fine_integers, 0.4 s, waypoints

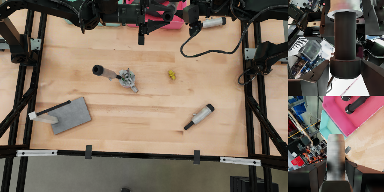R 131 -101 217, 30 81 -51, -62 -24 -75, 30. L 64 -75 267, 1 -100 -3, 59 -2 80, 34. Camera -309 -16 884, 20 0 -98, 4 -100 0
13129,-10063,21750,-19061,8951,1005,2981,6365,-7455,26745,15392,5165,-4843,3385

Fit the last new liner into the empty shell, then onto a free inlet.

13143,-10068,21750,-19060,8955,1003,0,8170,-8021,25482,15443,5127,-4767,0
